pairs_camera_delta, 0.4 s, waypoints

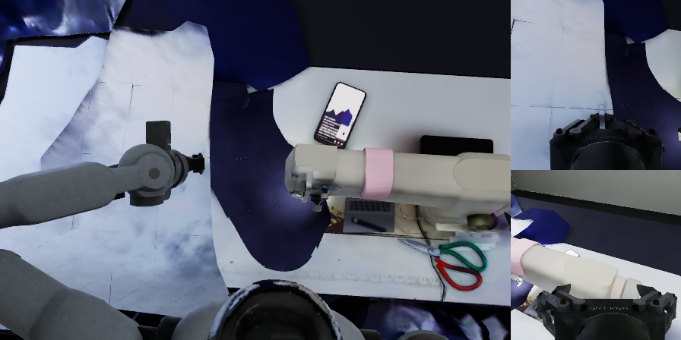R 493 59 1138, -28 -56 78, 94 -32 10, 102. L -124 -22 1374, 22 -9 97, 98 -2 -22, 9. Camera 1421, 0 -27 -96

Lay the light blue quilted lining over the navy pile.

L: position x=+140 y=-18 z=+38 rotation rx=-0.2 ry=+5.6 rz=+0.7 grip=-9
